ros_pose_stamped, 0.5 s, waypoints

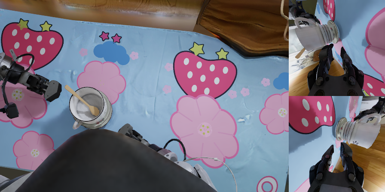R 213 104 65, 6 86 -51, 4 51 86, 20. L 202 341 67, 16 -85 -51, -9 50 -86, 21. Camera 185 10 1053, 15 10 -98, 55 -84 0
right_pose: {position: {x: 0.2129, y: 0.1042, z: 0.0646}, orientation: {x: 0.033, y: 0.868, z: 0.496, w: 0.017}}
right_gripper: {position: 0.0202}
left_pose: {position: {x: 0.2020, y: 0.3415, z: 0.0666}, orientation: {x: -0.077, y: 0.865, z: -0.494, w: 0.046}}
left_gripper: {position: 0.0206}

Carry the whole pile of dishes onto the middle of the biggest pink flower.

right_pose: {position: {x: 0.2164, y: 0.1683, z: 0.0201}, orientation: {x: 0.032, y: 0.867, z: 0.496, w: 0.018}}
left_pose: {position: {x: 0.2117, y: 0.2728, z: 0.0207}, orientation: {x: -0.077, y: 0.865, z: -0.493, w: 0.046}}
left_gripper: {position: 0.0201}
